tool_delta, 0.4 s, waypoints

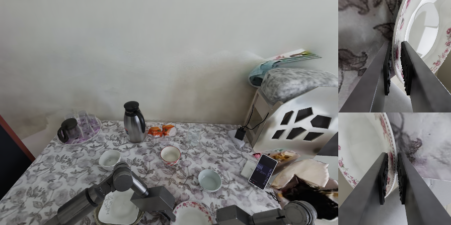R 182 767 229, -59 80 12, 77 60 -20, 10. L 12 768 271, 58 78 -22, 76 -62 -19, 10. Base. Camera 798, 0 61 79, 100 0 0

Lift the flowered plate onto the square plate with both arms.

R500498497500500499490 L500502497500500500490 B500500500
